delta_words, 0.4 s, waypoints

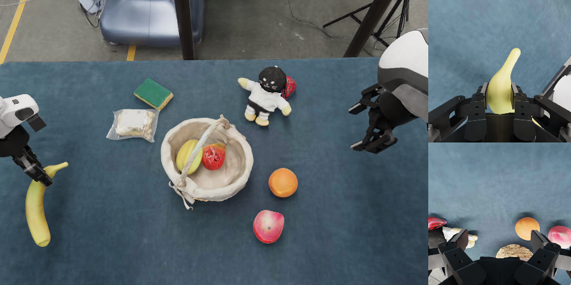R 310 654 325, -34 94 4, -13 0 -99, 85. L -414 714 235, 21 92 -35, 64 -39 -66, 29. Camera 857, -1 91 41, 100 1 0

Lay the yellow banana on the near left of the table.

R right 0 tipaway 0 L left 134 down 70 away 5 tipnear 8 ccw 10 tipleft 6 close 29
